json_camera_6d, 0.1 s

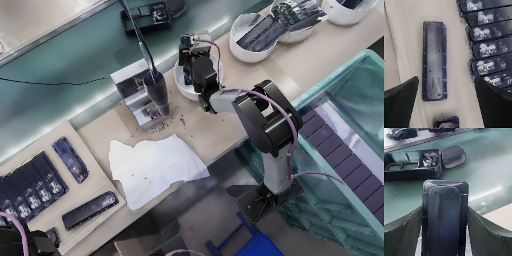R -11 -294 744, -23 -94 27, 97 -19 15, 56. L -477 325 557, -81 41 42, -41 -91 9, 74. Camera 759, 0 -27 -96
{"right": {"position": [-0.011, -0.294, 0.744], "rotation": [0.088, -0.295, -0.951, 0.969, -0.194, 0.150], "gripper": 0.056}, "left": {"position": [-0.477, 0.325, 0.557], "rotation": [-0.420, 0.102, -0.902, -0.412, -0.907, 0.089], "gripper": 0.074}}

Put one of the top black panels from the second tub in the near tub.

{"right": {"position": [-0.009, -0.294, 0.752], "rotation": [0.091, -0.297, -0.950, 0.969, -0.192, 0.153], "gripper": 0.044}, "left": {"position": [-0.477, 0.325, 0.557], "rotation": [-0.420, 0.101, -0.902, -0.412, -0.907, 0.090], "gripper": 0.076}}
